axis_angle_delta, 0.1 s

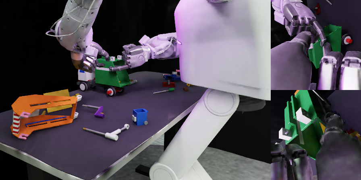R 491 6 156, 98 3 -20, 3 -100 -1, 82, tips -50 -49 203, -52 -147 200, -18 -75 99, 1 -78 91, 19 -87 80. L 433 158 183, -39 -81 -44, 74 1 -67, 21, tips -42 81 195, -40 109 195, -17 75 101, 3 76 93, 21 82 84. Camera -227 922 338, 54 -80 -26, -83 -56 0

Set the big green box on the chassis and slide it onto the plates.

right position: -0.1 0.0 0.3; rotation: -0.96 0.26 -0.07 0.1; gripper: 4.0; thumb: 0.0 0.0 0.0; index: 0.0 0.0 0.0
left position: 0.0 0.0 0.0; rotation: 0.29 -0.83 0.48 0.1; gripper: 2.2; thumb: 0.0 0.1 0.0; index: 0.0 0.0 0.0
